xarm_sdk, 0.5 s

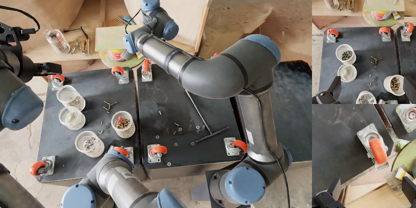R 718 -22 212, 5 1 -100, 52 85 4, 88. L 378 334 547, 48 -2 -87, -1 -100 2, 88. Camera -16 11 1074, 43 -3 -90, -10 -100 -2
right.set_servo_cartesian([717.8, -22.2, 212.1, 177.8, 2.1, 148.4])
right.set_gripper_position(850)
left.set_servo_cartesian([377.6, 333.8, 547.4, 178.8, -29.0, -0.2])
left.set_gripper_position(850)

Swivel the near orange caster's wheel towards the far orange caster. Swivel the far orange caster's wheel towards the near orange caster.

right.set_servo_cartesian([725.8, 8.1, 140.2, 179.8, 0.0, 163.6])
